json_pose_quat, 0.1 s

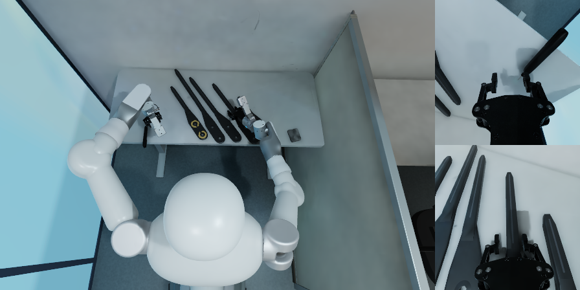R 693 -96 17, 70 50 -51, 57 -82 -1, 42. L 554 312 92, 7 4 -100, -57 82 -1, 46. Camera -4 -19 1202, 38 0 -93, 5 -100 2
{"right": {"position": [0.693, -0.096, 0.017], "rotation": [0.152, -0.829, -0.259, -0.472], "gripper": 0.042}, "left": {"position": [0.554, 0.312, 0.092], "rotation": [0.041, -0.298, 0.954, 0.009], "gripper": 0.046}}

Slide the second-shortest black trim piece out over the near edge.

{"right": {"position": [0.692, -0.102, 0.044], "rotation": [0.149, -0.827, -0.257, -0.477], "gripper": 0.070}, "left": {"position": [0.554, 0.313, 0.092], "rotation": [0.041, -0.299, 0.953, 0.009]}}
